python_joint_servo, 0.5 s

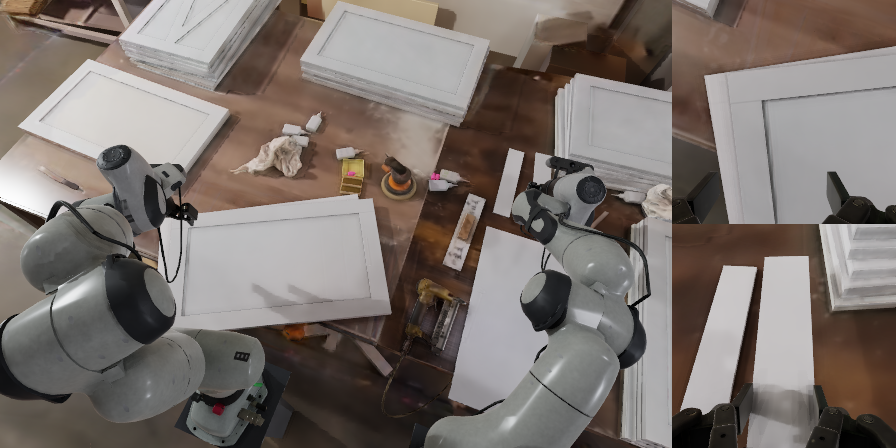R joints -17 61 13 -73 -9 164 -9, 872 -383 69, 54 3 -84, 5 -100 0, 53. L joints 16 -17 31 -153 10 143 17, 305 593 192, 10 3 -99, 36 -93 1, 88. Camera -43 -15 1203, 44 17 -88, 36 -93 0
right.servo_j([-0.296, 1.059, 0.228, -1.267, -0.155, 2.860, -0.157])
right.gripper.move(0.053)
left.servo_j([0.282, -0.301, 0.543, -2.674, 0.171, 2.489, 0.305])
left.gripper.move(0.088)

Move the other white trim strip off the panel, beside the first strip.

right.servo_j([-0.237, 1.233, 0.186, -1.047, -0.150, 2.852, -0.106])
right.gripper.move(0.030)
left.servo_j([0.274, -0.099, 0.596, -2.605, 0.076, 2.543, 0.366])
